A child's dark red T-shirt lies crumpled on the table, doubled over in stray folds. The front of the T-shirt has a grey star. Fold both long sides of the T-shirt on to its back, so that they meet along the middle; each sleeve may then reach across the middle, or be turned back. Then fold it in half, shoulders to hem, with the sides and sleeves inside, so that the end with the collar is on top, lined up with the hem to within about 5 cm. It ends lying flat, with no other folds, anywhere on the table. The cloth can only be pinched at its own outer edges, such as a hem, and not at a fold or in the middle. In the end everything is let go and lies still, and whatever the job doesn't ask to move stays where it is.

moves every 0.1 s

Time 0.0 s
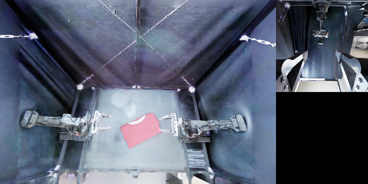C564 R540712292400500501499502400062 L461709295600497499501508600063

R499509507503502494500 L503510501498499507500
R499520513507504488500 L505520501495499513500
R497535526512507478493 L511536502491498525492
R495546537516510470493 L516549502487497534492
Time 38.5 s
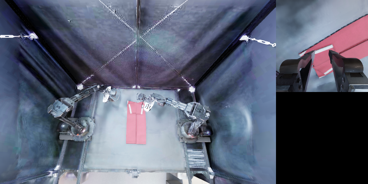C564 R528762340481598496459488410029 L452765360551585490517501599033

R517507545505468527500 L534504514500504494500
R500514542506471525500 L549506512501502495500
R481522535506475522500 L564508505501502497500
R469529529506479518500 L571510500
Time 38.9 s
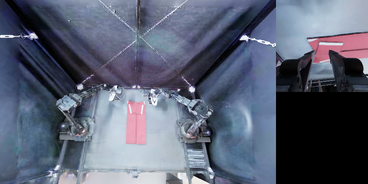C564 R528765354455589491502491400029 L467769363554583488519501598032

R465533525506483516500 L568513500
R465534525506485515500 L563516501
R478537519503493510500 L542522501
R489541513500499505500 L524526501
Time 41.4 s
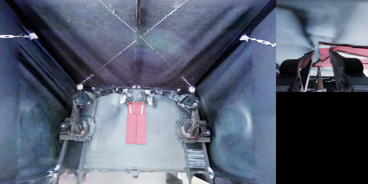C564 R517783361442581488520500402029 L487783363555583488520501598032

hold
hold
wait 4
R500501499500500500471 L500500500500500500467
R500500500500500500471 L500500500500500500467
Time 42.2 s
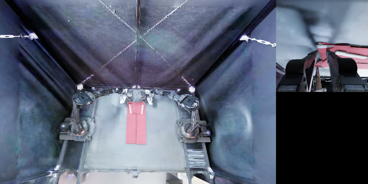C564 R517783362442581488520500402014 L487783363555583489520500598014

R500501498500500499484 L500499500500500500482
R499500498500499499490 L499501499499500500490
R500501499500499500490 L500500500500500500490
R501501498500499499490 L501500500500500500490
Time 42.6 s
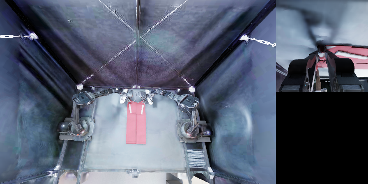C564 R517783362442581488519500402011 L487783363555583489520500598011

R500501498
R500501498
hold
hold
R500490497 L500490498
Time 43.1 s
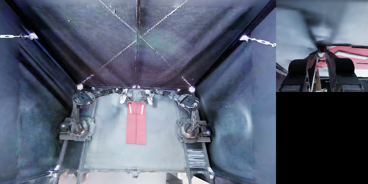C564 R517783362443581488519499402011 L487783363555583489520500598011

R500480495 L500480494
R499458489501500500490 L501458488500498500490
R496436486 L501444482
R494423474502502503490 L501437470500498500490
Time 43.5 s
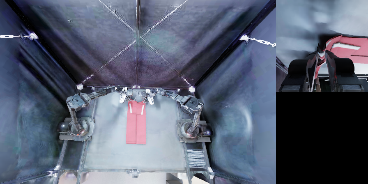C564 R518772358445583488518497402011 L487767360556583490516501599011

R494421466502503503490 L499439461500497500490
R495427453503504503490 L498443451501496500490
R495432446503505503490 L498449444501496501490
R495442438507505503490 L499461437505495501490
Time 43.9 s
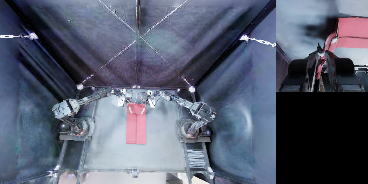C564 R518753345444583492512498401011 L488747346557582494510500599011

R495451433510506503490 L498470434508494501490
R495461428514506504490 L498480430513494501490
R496469426517506504490 L498487429516494500490
R497482430521505504490 L498499430520495500490
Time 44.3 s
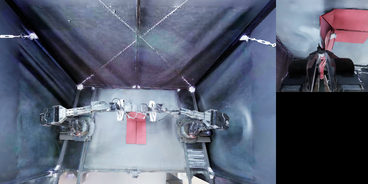C564 R518741318445583512499514401011 L487736317556582513497487599011

R497488453517501505490 L499506456516498500490
R496494454519500505490 L501512456520499500490
R497493472513502505490 L500511478514497501490
R495508459518501504490 L500528463520499501490
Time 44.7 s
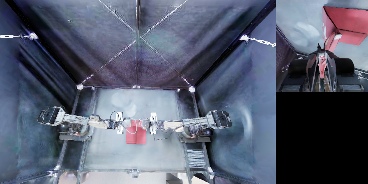C564 R518742302444577530494532405011 L487737302557577530491470595011

R496526455524503504490 L499544460525496501490
R496538444529502504490 L500555448530498501490
R496540440530500505490 L500556445532499501490
R496542444529501505490 L500556449531498499490
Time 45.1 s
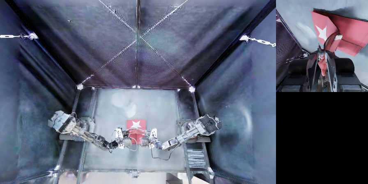C564 R518758285445563555488560421011 L487754284555563554485443581010

R496543446526502506490 L501555451529497497490
R493539453519502507490 L502552461522498497490
R494539461513501506490 L501551469517499498490
R495533474506501505490 L502543484510498498490
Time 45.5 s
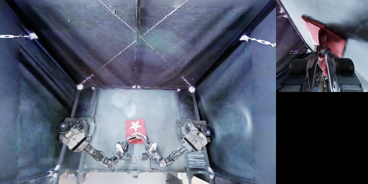C564 R518774272445545570484577438011 L487772269555548569482427566010

R494526482501500505490 L502535492506499499490
R493511486498499505490 L502521501503499499490
R494502488498498504490 L502510504
R496499489497499503490 L503504504
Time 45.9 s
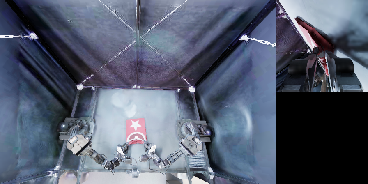C564 R517780270445543571482578440011 L487778267555546570481425564010

R496497490497499503490 L503502504
R496497490497499503490 L503502504
R496496491497499503490 L503502504
R496497492498499502490 L502500504
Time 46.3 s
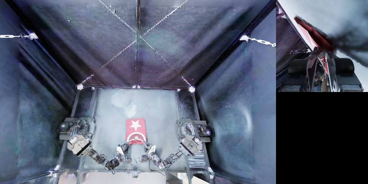C564 R517780269444543571482577439011 L487779267555545570481425563010

R497497494 L502500503
R499498497 L501500504
R500499498 L501499504
R500499498 L501499504
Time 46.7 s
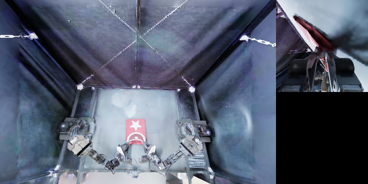C564 R517779268443543570481576438011 L487779267555545570481425563010

L500499503
L500499502
L500499502
hold
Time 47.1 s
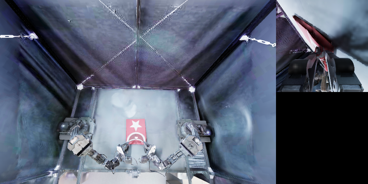C564 R517779268443543570481576438011 L487779267555544571480425563010

hold
hold
hold
hold
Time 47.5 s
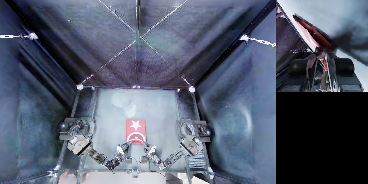C564 R517779268443543570481576438011 L487779268555544571480425563010

hold
hold
hold
hold
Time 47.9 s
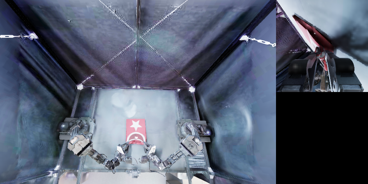C564 R516779268443543570481576438011 L487779268555544571480425563010

hold
hold
L500500498
hold
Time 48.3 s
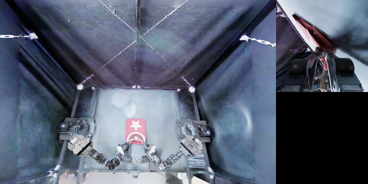C564 R516779268443543570481576438011 L488779268555544571480425563010

hold
R501500501499501500514 L499500498499500500514
R500500501500500500512 L499500499500500500513
R500499501500501500509 L500500499500500500509
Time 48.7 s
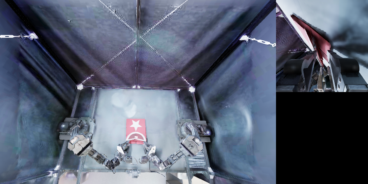C564 R517780267443544569482576437021 L488778268555544571480424562020

R500498504 L499501498
R499498503 L500501497
R499498503 L499501498
R499493493 L500496489
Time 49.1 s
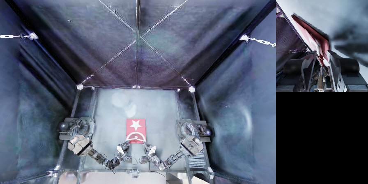C564 R517779267443544570482576438022 L487778268555544571480424562021

R499488484 L499490480
R506480476494499500500 L494480471494502501500
R512474469489497499500 L488474466489503502500
R524471480477496497500 L477470476477505503500
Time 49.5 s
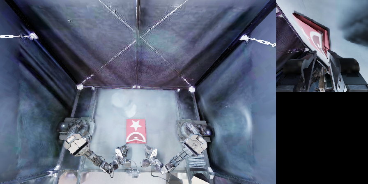C564 R519772259443550565483570431022 L484772261554551567482429569021

R534473492468495495500 L467472488468506505500
R541476502464494493500 L461474498463507507500
R542479506463494492500 L458476502462507508500
R542482507464495492500 L459479503463507508500
